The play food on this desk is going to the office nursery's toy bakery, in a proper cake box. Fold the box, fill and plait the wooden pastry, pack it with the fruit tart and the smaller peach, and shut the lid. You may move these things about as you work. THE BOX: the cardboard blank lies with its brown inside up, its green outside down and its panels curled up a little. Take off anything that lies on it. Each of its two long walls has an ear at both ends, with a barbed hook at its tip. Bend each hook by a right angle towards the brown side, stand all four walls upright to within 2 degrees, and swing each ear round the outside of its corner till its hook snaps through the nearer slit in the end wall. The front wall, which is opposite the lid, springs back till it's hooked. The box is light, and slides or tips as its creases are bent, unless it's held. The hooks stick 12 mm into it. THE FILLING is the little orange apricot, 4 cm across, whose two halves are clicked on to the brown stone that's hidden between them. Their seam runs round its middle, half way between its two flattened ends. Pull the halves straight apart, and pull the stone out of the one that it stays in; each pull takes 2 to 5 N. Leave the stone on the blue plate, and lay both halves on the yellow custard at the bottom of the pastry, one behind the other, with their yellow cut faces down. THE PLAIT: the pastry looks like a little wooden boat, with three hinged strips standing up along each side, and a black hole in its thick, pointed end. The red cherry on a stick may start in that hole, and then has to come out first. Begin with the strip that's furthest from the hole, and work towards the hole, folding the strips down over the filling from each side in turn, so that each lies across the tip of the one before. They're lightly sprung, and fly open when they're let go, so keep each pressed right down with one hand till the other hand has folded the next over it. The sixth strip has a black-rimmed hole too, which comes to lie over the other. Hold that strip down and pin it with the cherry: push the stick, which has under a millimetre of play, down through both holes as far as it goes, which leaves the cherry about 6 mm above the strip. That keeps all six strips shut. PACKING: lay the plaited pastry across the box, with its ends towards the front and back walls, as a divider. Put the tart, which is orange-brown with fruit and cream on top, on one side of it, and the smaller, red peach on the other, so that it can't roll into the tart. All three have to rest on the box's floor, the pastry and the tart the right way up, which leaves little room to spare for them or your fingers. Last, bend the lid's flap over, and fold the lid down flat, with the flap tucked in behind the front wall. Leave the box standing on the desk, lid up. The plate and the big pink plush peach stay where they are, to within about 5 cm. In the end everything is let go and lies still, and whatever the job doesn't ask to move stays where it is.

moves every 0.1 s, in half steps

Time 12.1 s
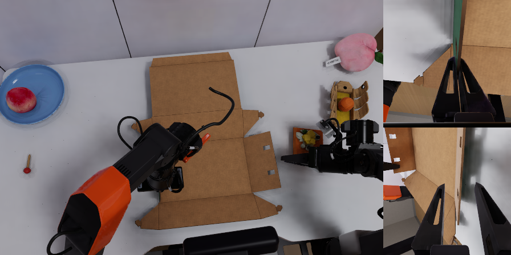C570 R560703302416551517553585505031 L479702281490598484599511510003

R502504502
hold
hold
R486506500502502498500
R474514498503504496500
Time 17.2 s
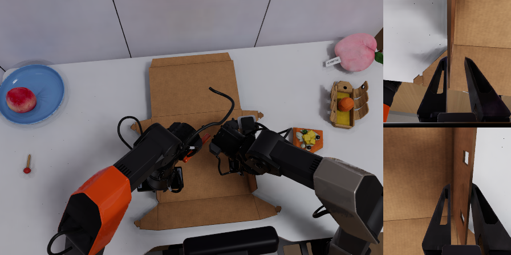C570 R537702302510596527599488508020 L479702281490598484599512509019

R504460501499498518500 L494462499502500484500
R508422499497500536500 L490424499503500466500
R509412505502504531500 L490418503513498467500
R509426507506504513500 L493434507519496478500
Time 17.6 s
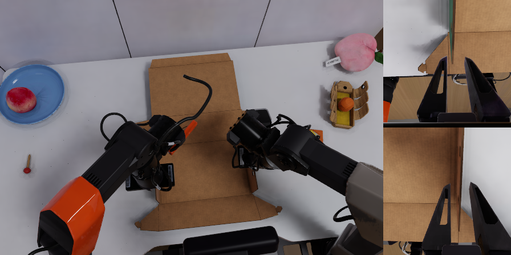C570 R538691301495597525600503508020 L477691280506599487599495510019

R463490507507478505500 L494460540512516469500
R420544509510454503500 L491472578508534455500
R398576504510444501506 L479484606515532452496
R399584500508442499506 L477496608519530454500
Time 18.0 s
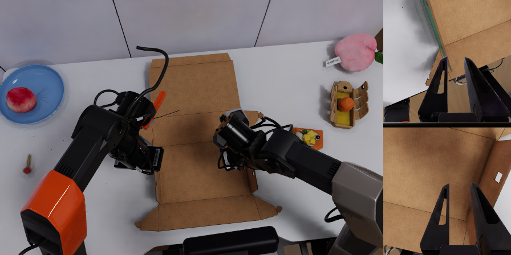C570 R524696304483594530592505538024 L477685293533594490592466483017

R397582500512442502507 L478504602527530455495
R399582502514446500500 L478510600530528458500
R419570499510456499500 L477516594536528461500
R438560497506468499500 L477524594538528463500
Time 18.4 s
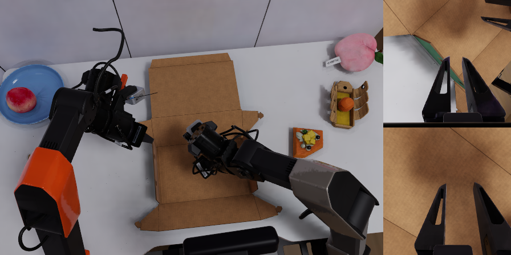C570 R507708306471590531574501567028 L474686311559581500571448452014

R468536496502484498500 L475530589543526468500
R487516494500494498500 L478536588545524470500
R497506495 L478540582548524472494
R497502495 L478546582550522475494
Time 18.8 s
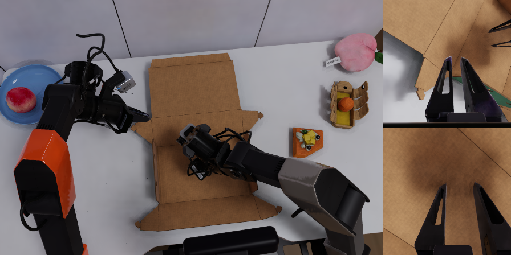C570 R504712306470590530571500570028 L471691328576564512547458423008

R497500495 L479552578551520479500
R497500495 L481554578553518481500
L481558576555518483500
L481562576557516486500
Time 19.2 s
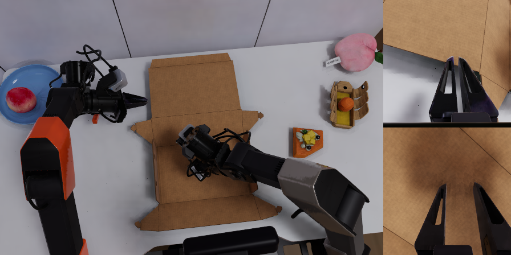C570 R504712305470590530571500570028 L469700344586546522531488406006

L483558560544510488494
L486552542533508493494
L493530521519504497500
L495512507
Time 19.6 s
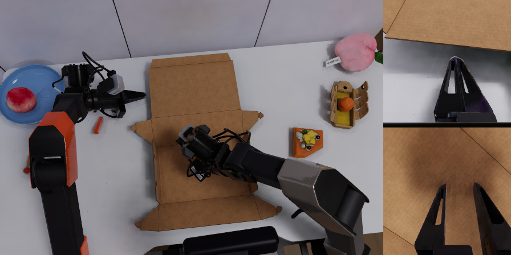C570 R504712305470590530571500570028 L467708351589537526526506404000

hold
hold
hold
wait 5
R498508500 L512504500498500500500
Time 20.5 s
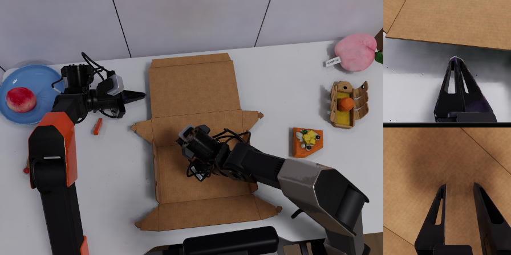C570 R504712305469590530571500571028 L467708351589536527526506404000

R498516500 L526508500498498500500
R500524498 L535512499498498502500
R501526496 L541514496498500502500
R501526496 L539512497496500499500
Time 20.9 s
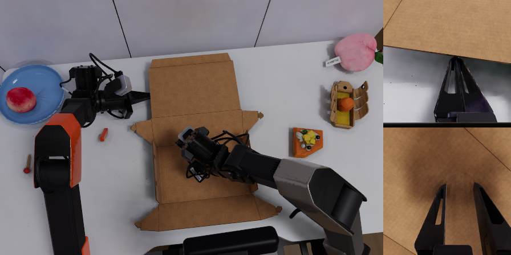C570 R503715305469590530571501571028 L472709351589537528528504404000

R501526496 L537512497
R503518496 L525490493516500502500
R502512498 L514466490532500504500
R505512497 L507446481540502506500
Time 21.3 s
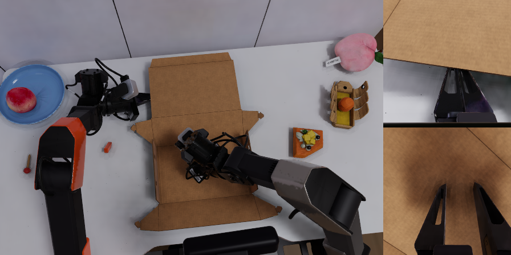C570 R503716305468590531571500571028 L475708351588535533529515406000

R505512497 L509436477544502504500
R505512497 L510434473544502504500
R505514497 L510438471544504504500
R505512497 L513444467544504504500
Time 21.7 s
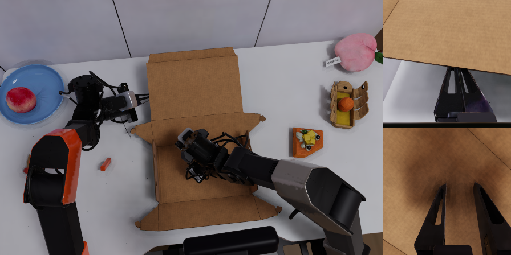C570 R503716305468589531571500571029 L475698346586528542528542414000

R503512496 L513446465544502504500
R505510497 L514446460546504504500
R504510499 L514446456546504504500
R504510499 L515452454544504504500
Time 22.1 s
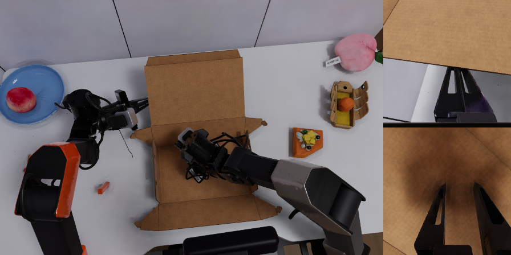C570 R503716305468590531571500571029 L475690340585518549526565429000

R504510499 L515454450544504504500
R503510496 L513470465528504502500
R503510496 L515474468526504502500
R502510498 L515476468528504502500
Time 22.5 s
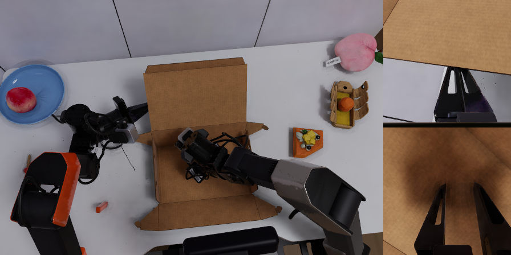C570 R503716305468590531571500571029 L476685334585510552525579444000

R502510498 L515474464530504502500
R505508497 L514480474518504503500
R505508497 L513484478516504502500
R502510498 L514484476516506500500
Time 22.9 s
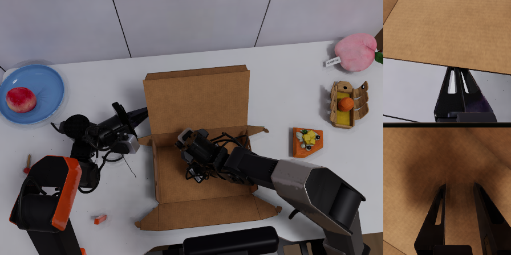C570 R503716305468590531571500571029 L476683331585506553524585453000

R502510498 L514484476516506500500
R504508499 L513486478516506502500
R504510499 L513488478516504502500
R502510498 L513486478516504500500
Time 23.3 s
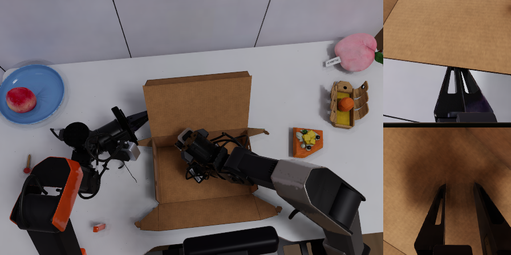C570 R503716305468590531571500571029 L477682328585502553523589460000

R502508498 L515488480514504500500
R504508499 L514490486508506501500
R504510499 L514490490504506499500
R504510499 L514490490504506499500
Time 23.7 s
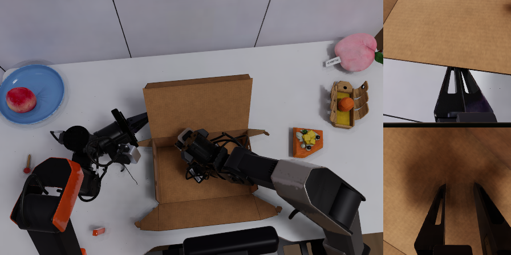C570 R503716305468590531571500571029 L477682327585501553522590463000

R504510499 L514490490506506501500
R504508499 L514490490506506501500
R503508496 L514490490504506499500
R502508498 L511494491
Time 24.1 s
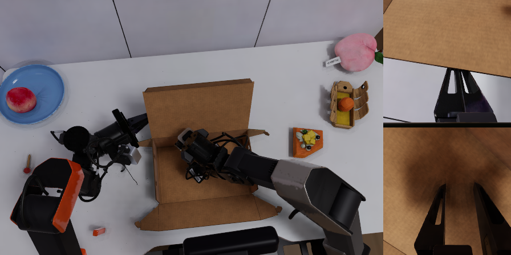C570 R503716305468590531571500571029 L478681326585500552522591464000

R504510499 L507498495
R504510499 L505498497
R504508499 L505498497
R504510499
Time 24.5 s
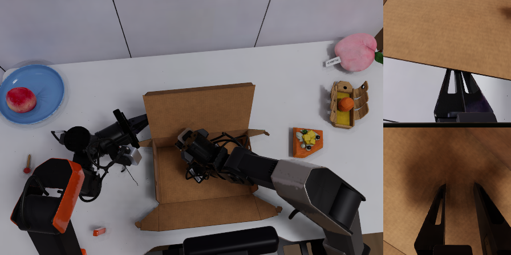C570 R503716305468590531571500571029 L478681326586500551522591464000

R504508499
R504510499
R504510499 L466502499
R504510499 L429502500
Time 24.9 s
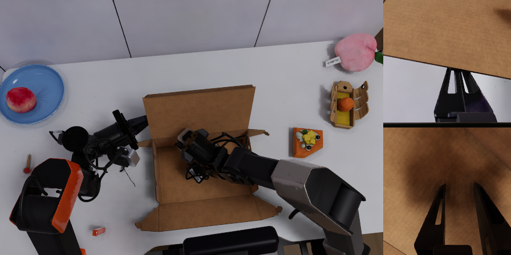C570 R503716305468590531571501571029 L477680324588500547520591464000

R504464499 L418502509500494500500
R504418499 L425506516498488498500
R531390510500510500500 L452510507473482490514
R553374526505520509500 L467514501448474483507
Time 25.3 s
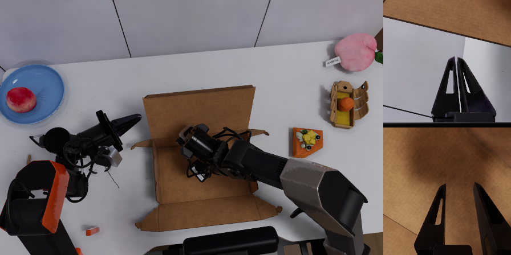C570 R507707304475593528573500568029 L468680324586502550524586455006

R586384532505530507500 L477516493438470481505
R600392536505534507500 L481512489436470483500
R610410536505536505505 L484514488435470485505
R616426539505538505505 L484512488437470487505
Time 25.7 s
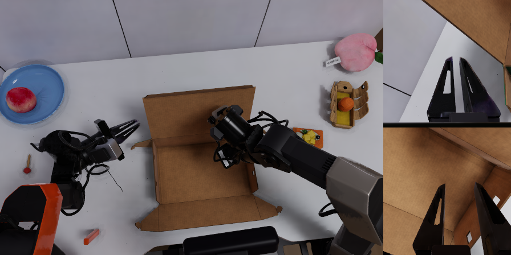C570 R526693309481593532586500551031 L467683320578517560543555429009

R624454538506538503500 L484512488439468489506
R630476537506540503500 L483508490439466491500
R607494527504532503500 L483508490440464496506
R580500521506524503500 L483508490442462498505
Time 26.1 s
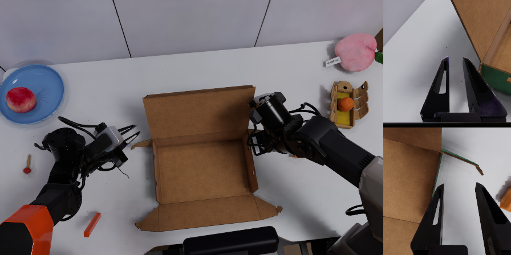C570 R546693314489593535595499532033 L466685317566540563561519423016

R542494514506514503500 L484508486443460500507
R519488507506506503500 L484510486443458502500
R505482507506502503500 L486510486447456507506
R503482505506502503500 L486512486448454511500
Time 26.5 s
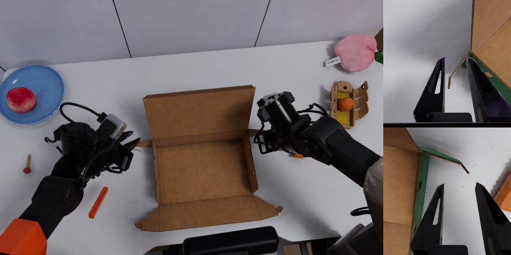C570 R550694315491593535596499528033 L465687313549565559581492442024

R501484504506502503500 L486512482451454515506
R501484504506502503500 L484512482453452520500
R501486504 L484516482456450524506
R501490504 L486518482459450531500
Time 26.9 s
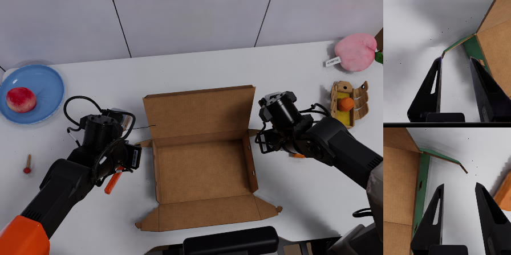C570 R550692315490593536596500527033 L463689307521586547596490475031

R500496502 L488516484472460528500
L489514490480470525500
L488512496490482517500
L489508505495492509500
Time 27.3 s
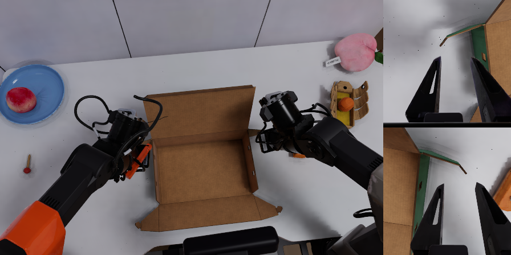C570 R550692315490592537596500527033 L464690305505592539600499491032

L485506506499496506500
L481506505499494506500
L481506503499494506500
L481506503497494506500
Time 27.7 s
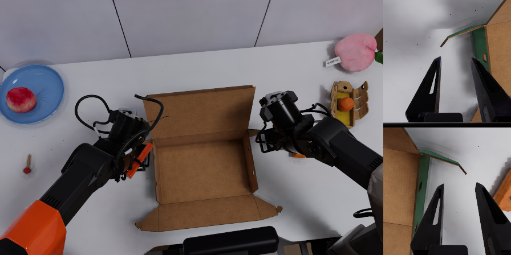C570 R550692315490592537596500527033 L463690305504592539600500491032

L487506504
L492506503
L496502501
hold
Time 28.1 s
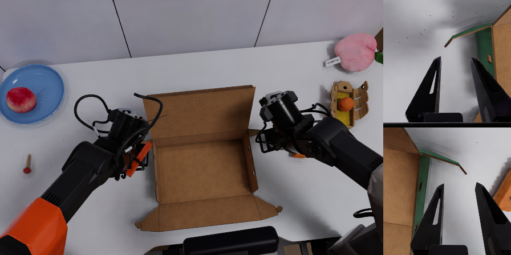C570 R550692315490592537596500527033 L462691305502592538600501493032

hold
R499516506496500499500 L497516508496498499500
R498530512492500499500 L496528516494498499500
R499530510492502497500 L496528514492498499500
R501532508 L499526510
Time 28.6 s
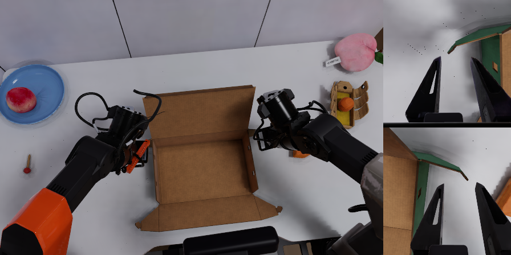C570 R549695317490593535596500527033 L461695308501594535600500495032

R499528508 L501524508
R501526506 L501522506
R502518502 L502516502
R502516502 L502514502
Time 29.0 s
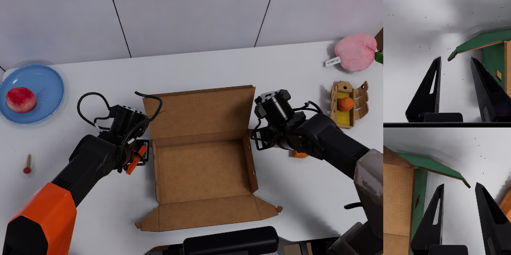C570 R549699318491593535597500526033 L461698309501594535600500495032

R501516504 L501514504
R501520504 L500518502
R501520504 L500520502
R501518504 L502516502
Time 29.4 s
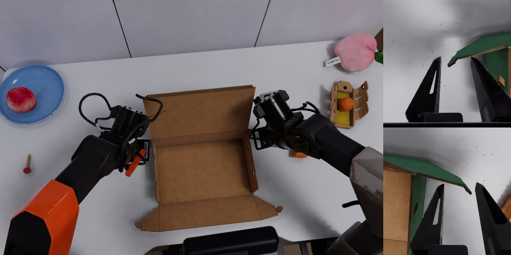C570 R549701319491593535597500526033 L461700310501594535600500495032

R502512502498500500468 L502510502500502500467
R502508500498500500468 L502506500500502500467
R502504500500498500480 L500504498500502500481
hold
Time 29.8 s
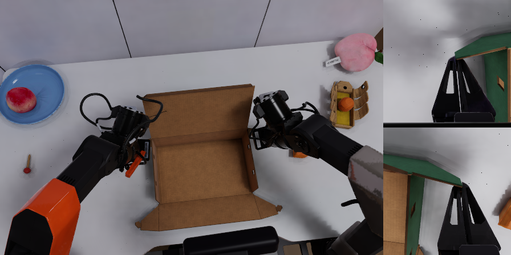C570 R549702319491593535596500526003 L462701310502593536600500495003

hold
hold
hold
hold
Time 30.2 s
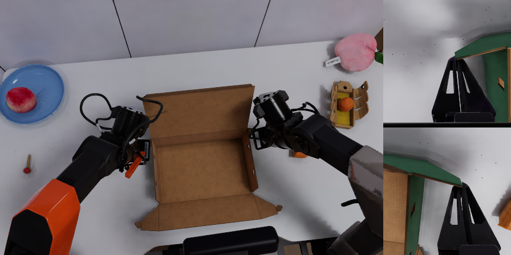C570 R549702320491593535596500527003 L462701310502593536600500494003

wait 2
R499500494498522500499 L503502494498478500498
R497502490498542500499 L503502490498458500498
R496502485498546498498 L506502489498452502498
R494502485498546498498 L508502489498452502498
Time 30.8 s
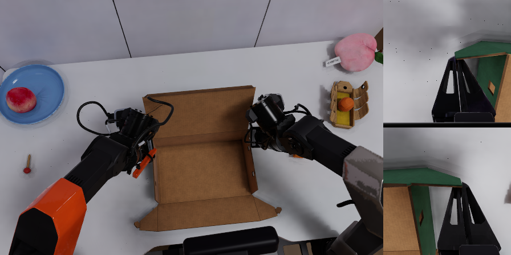C570 R549702318499593536600501499003 L463701309493593535598499522003

R494502485498546500498 L508502489498452500498
R494502487500546498498 L508502489498452500498
R492502487500548498498 L507502491498452502498
R491502489498548498498 L509502491498452502498
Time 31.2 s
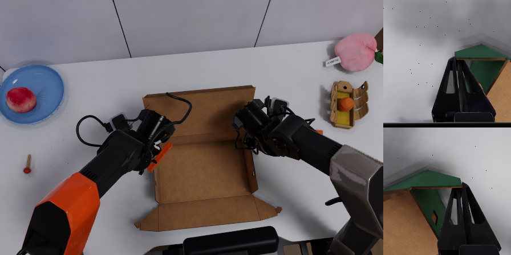C570 R547702315511594534593502464003 L464701307483594531584498554003

R493502491498548498498 L509502493498452502498
R493502493498548498498 L507502495500452502498
R493502493498548498498 L506502497500450502498
R495502493499548496498 L505502497500450502498
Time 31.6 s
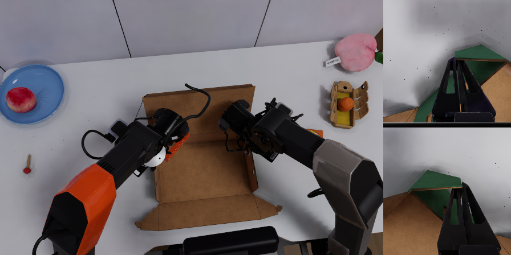C570 R545702313520594527576503435003 L467701305475594523561497579003

R493504491501528494498 L505502497499470504498
R493504491501508494498 L507502495499488504498
R497502494 L503502496
R501500496
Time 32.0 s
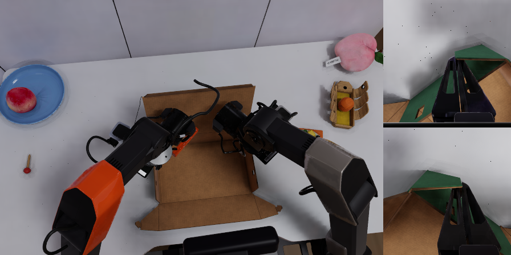C570 R544702312523594526570503428003 L468701304472594520554498584003

R499500496
R499500496
hold
hold
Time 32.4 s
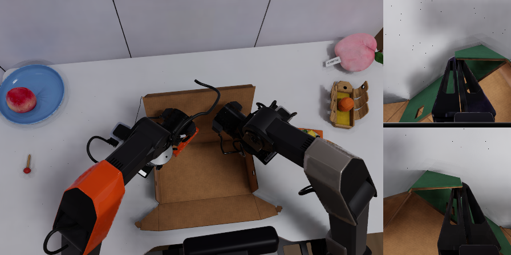C570 R544702312524594525570502428003 L468701304472594520554498584003

hold
hold
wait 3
R500500500500500500514 L498502500498500500514
R500502500500500500508 L498502500498500500508
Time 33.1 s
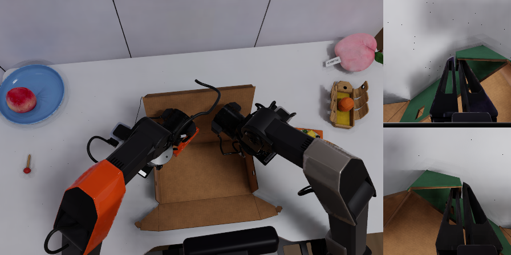C570 R544702312524594525570501428008 L467702303470594519554500584009

R500500500500500500505
R500500502 L505492505
L505490505
L504492503
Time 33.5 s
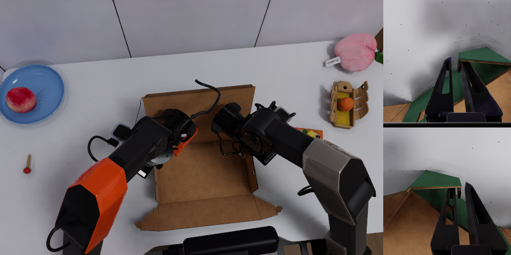C570 R544702312524594525570501428010 L467702303470594518553501585010

L502494502
R500466502 L502464500
R500434502 L502432500
R497432504505500505500 L503432505506500497500
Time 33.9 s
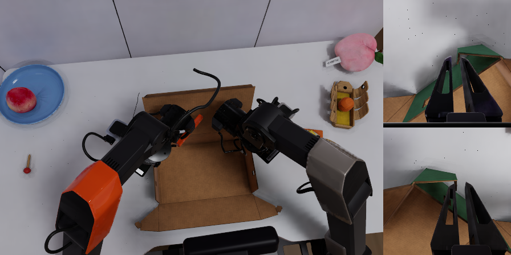C570 R545695312525594525570501428010 L467694303471594519553499585010

R495448503509500507500 L505450507511500495500
R499468492495458495500 L505472495495542505500
R498474484484416484500 L504478484480584513500
R499480482480402481507 L504482482475598517507
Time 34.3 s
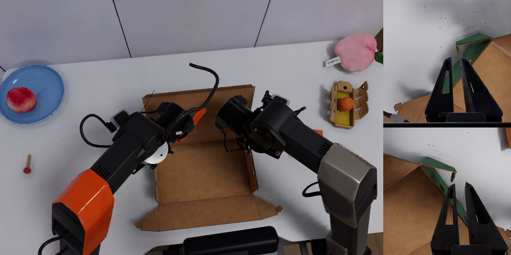C570 R544690310521594528592491461011 L468688302474594523581508558012

R498482484480402481507 L502488484477598517507
R497486490483402479509 L504492488477600517508
R497488492485402480505 L504492488479598517500
R497490494487402480507 L503494492481598518506
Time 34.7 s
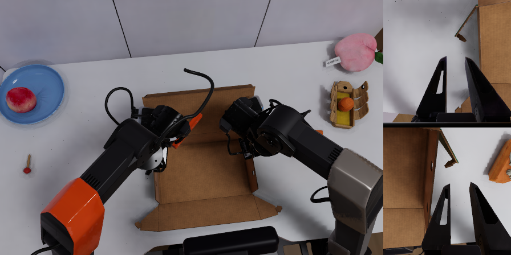C570 R544688309516595528591475534021 L468686300479595525596525487021

R497492495487402480505 L503496494481600520505
R496494497489402478507 L503500496483598520507
R498496500489402478505 L502502500485598520505
R497498504491400479507 L500502502485598522506
